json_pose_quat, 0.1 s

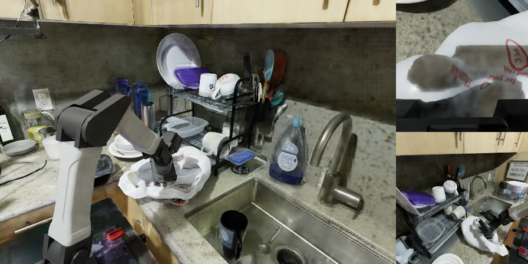R 381 181 17, 35 55 -76, 88 -46 8, 32. Camera -9 -403 553, 63 66 -41, 73 -68 3
{"arm": {"position": [0.381, 0.181, 0.017], "rotation": [0.147, -0.795, -0.498, -0.314], "gripper": 0.032}}

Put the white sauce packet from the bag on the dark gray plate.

{"arm": {"position": [0.377, 0.179, 0.006], "rotation": [0.150, -0.803, -0.495, -0.297], "gripper": 0.031}}
